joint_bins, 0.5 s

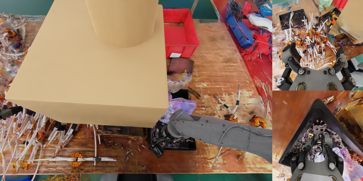R joints -23 -46 -13 -100 -71 -51 31, 261 -125 36, -16 20 -97, 78 63 0, 21. L joints 103 -54 -145 -120 11 -32 -80, 351 447 393, 75 -31 -59, -37 -93 2, 121. Camera 197 24 802, 42 -1 -91, 0 -100 1

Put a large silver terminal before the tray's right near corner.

139 125 113 130 130 137 121 0 128 128 128 128 128 128 128 255
